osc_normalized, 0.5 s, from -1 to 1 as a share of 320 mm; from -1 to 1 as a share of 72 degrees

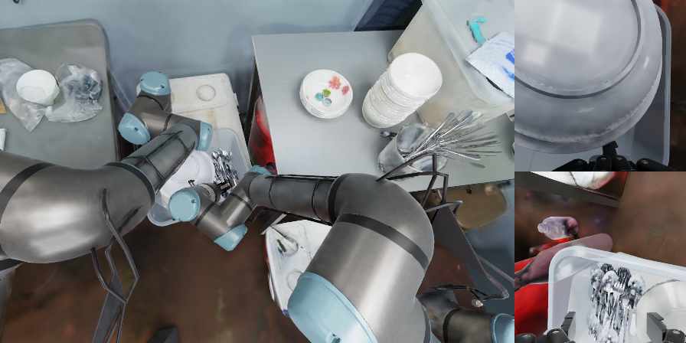R 513 59 -200, 32 -31 -89, -19 90 -38, 74. L 694 227 -202, -17 15 -97, -22 96 19, 0. Camera 259 88 701, 31 -18 -93, -22 -97 11

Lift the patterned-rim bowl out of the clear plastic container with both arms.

[-0.028, -0.007, 0.070, 0.000, -0.004, -0.014, -0.69, -0.014, -0.015, 0.070, -0.002, 0.008, -0.018, 1.00]
